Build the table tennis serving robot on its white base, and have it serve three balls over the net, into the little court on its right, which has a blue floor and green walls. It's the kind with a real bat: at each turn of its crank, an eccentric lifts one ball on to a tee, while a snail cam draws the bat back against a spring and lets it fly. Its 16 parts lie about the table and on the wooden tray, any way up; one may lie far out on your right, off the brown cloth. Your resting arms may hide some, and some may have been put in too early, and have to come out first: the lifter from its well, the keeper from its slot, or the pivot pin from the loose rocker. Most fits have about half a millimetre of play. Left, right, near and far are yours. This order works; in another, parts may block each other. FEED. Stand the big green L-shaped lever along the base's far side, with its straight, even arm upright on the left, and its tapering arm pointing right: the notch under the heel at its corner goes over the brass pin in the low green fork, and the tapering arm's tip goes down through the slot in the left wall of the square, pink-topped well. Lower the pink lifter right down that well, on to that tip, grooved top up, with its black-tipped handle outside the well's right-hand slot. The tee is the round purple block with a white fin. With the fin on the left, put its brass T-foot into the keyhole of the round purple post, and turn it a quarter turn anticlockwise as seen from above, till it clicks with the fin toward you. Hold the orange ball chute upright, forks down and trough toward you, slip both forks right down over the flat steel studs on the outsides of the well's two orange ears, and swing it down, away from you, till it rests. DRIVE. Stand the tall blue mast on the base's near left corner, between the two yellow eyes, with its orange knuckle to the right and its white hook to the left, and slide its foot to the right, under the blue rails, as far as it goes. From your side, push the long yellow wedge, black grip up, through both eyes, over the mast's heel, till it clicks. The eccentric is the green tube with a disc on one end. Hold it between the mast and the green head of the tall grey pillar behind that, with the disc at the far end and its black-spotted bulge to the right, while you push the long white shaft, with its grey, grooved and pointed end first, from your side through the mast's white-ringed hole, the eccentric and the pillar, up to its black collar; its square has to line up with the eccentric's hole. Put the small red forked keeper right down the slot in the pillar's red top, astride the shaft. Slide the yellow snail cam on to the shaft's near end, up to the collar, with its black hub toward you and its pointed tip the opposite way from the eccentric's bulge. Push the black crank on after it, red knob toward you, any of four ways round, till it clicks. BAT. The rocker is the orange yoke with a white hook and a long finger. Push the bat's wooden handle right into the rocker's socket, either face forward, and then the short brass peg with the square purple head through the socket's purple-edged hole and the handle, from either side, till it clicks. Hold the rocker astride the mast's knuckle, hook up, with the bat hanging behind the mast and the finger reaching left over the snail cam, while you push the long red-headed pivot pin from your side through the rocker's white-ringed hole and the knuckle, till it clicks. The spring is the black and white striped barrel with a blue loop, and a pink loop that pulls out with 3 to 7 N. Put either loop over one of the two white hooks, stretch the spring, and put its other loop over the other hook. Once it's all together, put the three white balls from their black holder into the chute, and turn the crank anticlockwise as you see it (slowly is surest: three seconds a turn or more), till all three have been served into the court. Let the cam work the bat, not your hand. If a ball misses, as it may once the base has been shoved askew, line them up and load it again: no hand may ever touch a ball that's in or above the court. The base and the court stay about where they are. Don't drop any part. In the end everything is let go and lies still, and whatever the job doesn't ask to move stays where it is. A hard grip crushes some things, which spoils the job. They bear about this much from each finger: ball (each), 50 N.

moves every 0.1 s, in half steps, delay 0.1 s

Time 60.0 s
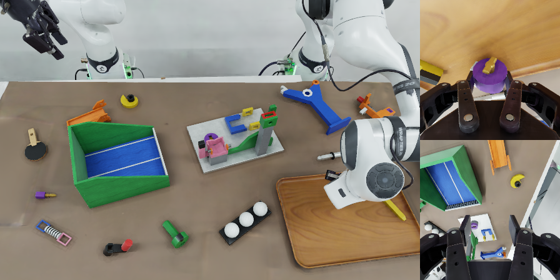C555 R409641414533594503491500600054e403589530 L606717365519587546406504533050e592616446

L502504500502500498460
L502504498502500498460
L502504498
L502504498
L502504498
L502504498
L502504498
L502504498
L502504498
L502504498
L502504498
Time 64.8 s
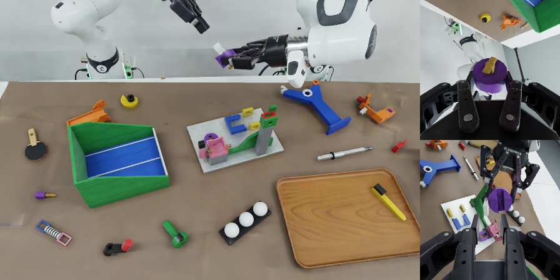C555 R501639433567556452477454414030e366597532 L513646419415541532456477413050e613584505

R514508496490490508500 L498504500
R512498496490492508500 L498504500
R512498496492492508500 L498504500
R512498498492492508500
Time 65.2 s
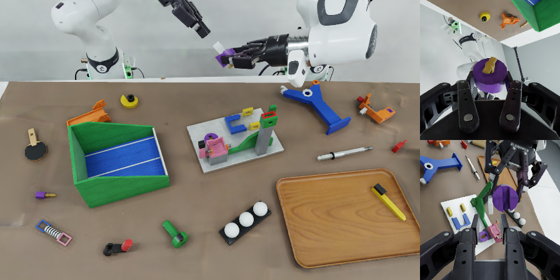C555 R501640433567556452479452415030e367596530 L513646419415541533456477413050e613584505

R512498496494494506500
R510498496496496504500
R508496496
R506498496
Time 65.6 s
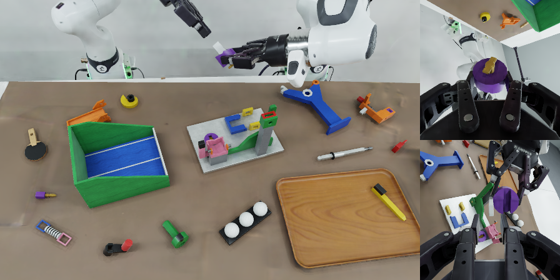C555 R502640433567557452483449416030e367596529 L513646419415541533456478413050e613584505

R502498498
hold
hold
hold
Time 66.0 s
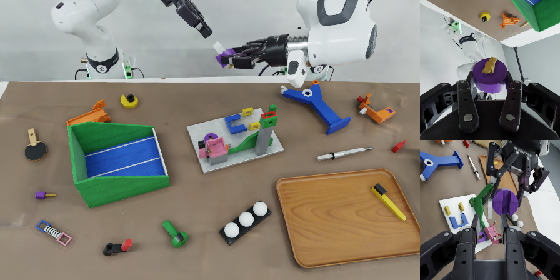C555 R503640432567557452483449416030e368595528 L513646419415541533456478413050e613584505

hold
R508508494
R518516489
R529526479498500500500
R537534475
R539534473
R537530475
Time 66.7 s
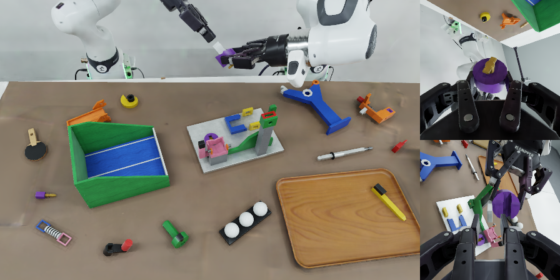C555 R506644430568556452483448416030e373592525 L513646419415541533456478413050e613584505

R533522479
R527516483
R516508489
R508504494
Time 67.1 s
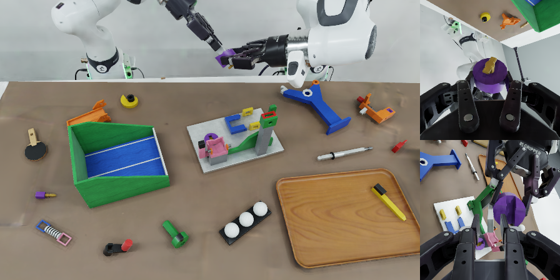C555 R510647427567556452483449416030e378589521 L513646419415541533456478413050e613584505

R504500498
hold
hold
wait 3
R498500498498500500470
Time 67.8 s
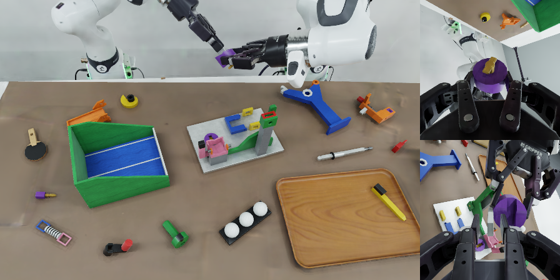C555 R511647427568556452483448416030e379588520 L513646419415541533456477413050e613584505

R498500496498500500470
R498500496498500500471
R496502496500500500486
R498504498500500500492
